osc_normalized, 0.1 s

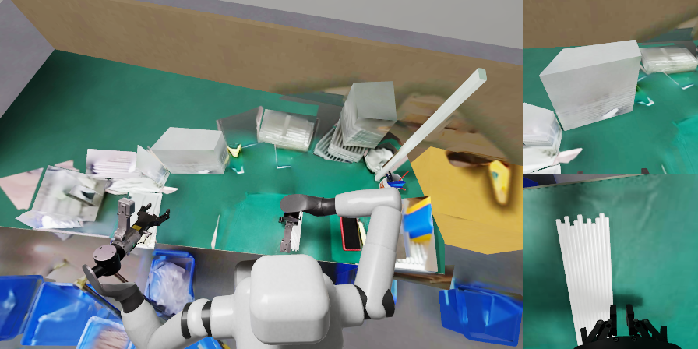R 315 -83 26, -1 -1 -100, 28 96 -1, 12. L 364 423 285, 75 -32 -58, -40 -92 0, 71. Camera 65 42 1227, 39 -2 -92, -10 -100 -2

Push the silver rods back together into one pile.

[-0.011, -0.018, 0.071, 0.036, -0.001, -0.003, -0.49, 0.000, 0.000, 0.000, 0.000, 0.000, 0.000, -1.00]
